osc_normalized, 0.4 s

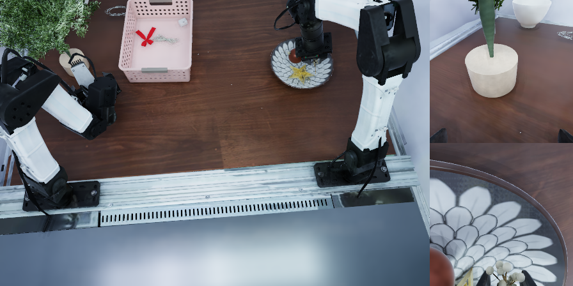R 364 -363 39, 2 -33 -94, -17 -93 32, 24. L 344 340 43, 86 41 -31, 43 -90 -1, 94. Camera -231 -8 843, 39 -2 -92, -8 -100 -1

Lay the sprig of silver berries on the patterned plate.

[0.002, 0.003, 0.001, -0.007, -0.008, -0.001, 0.85, -0.001, 0.003, -0.001, 0.006, 0.002, -0.006, -1.00]
